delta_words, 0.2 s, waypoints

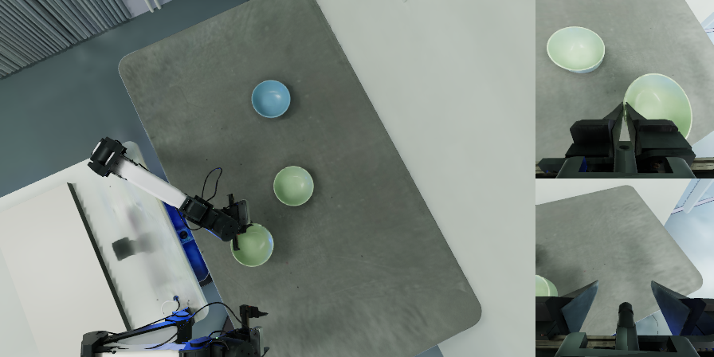R -16 1065 -300, 64 77 2, 4 0 -100, 88. L -64 1133 0, 58 81 -10, 12 -20 -97, 4. Camera 1246, -1 99 13, 100 1 0

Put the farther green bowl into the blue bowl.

R right 0 tipaway 0 L left 2 up 18 away 13 tipaway 0 close 4
